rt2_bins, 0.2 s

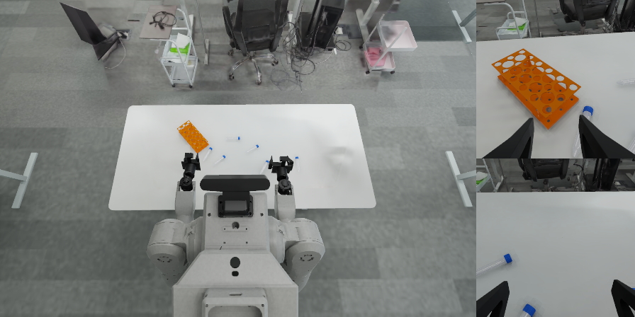R 441 -255 168, 93 -3 -38, -3 -100 0, 89. L 465 251 167, 93 -6 -36, -7 -100 -2, 40. Camera 24 -8 1321, 34 0 -94, -1 -100 0

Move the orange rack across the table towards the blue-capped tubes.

0 128 128 128 128 128 128 2 142 129 130 136 129 99 153
